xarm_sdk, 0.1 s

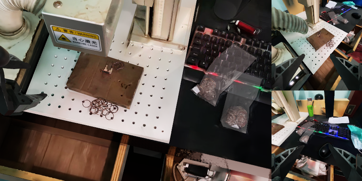R 355 -289 105, 77 25 -59, 28 -96 -5, 82. L 378 265 113, 47 -44 -77, -70 -71 -2, 82. Camera 107 -13 769, 41 9 -91, 23 -97 0
right.set_servo_cartesian([354.7, -289.0, 104.7, -175.4, -53.6, 12.3])
right.set_gripper_position(850)
left.set_servo_cartesian([378.4, 264.6, 112.6, -178.1, -40.0, -46.0])
left.set_gripper_position(850)

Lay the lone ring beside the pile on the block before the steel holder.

left.set_servo_cartesian([369.8, 258.0, 106.5, -179.2, -38.5, -46.3])
